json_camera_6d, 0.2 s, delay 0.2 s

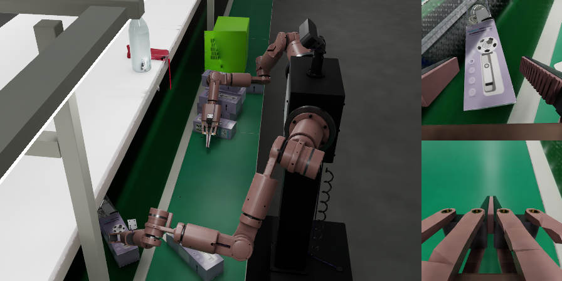R -13 20 2177, -11 98 -17, -99 -9 12, 0. L -297 327 1644, -39 12 91, 92 -5 40, 80. Camera 1291, 0 -83 -56
{"right": {"position": [-0.013, 0.020, 2.177], "rotation": [-0.106, -0.185, -0.977, -0.989, -0.085, 0.123], "gripper": 0.000}, "left": {"position": [-0.297, 0.327, 1.644], "rotation": [-0.095, -0.991, 0.092, 0.915, -0.051, 0.400], "gripper": 0.080}}

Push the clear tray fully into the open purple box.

{"right": {"position": [-0.013, 0.020, 2.177], "rotation": [-0.106, -0.183, -0.977, -0.989, -0.086, 0.124], "gripper": 0.000}, "left": {"position": [-0.299, 0.331, 1.646], "rotation": [-0.087, -0.992, 0.095, 0.917, -0.042, 0.397], "gripper": 0.081}}
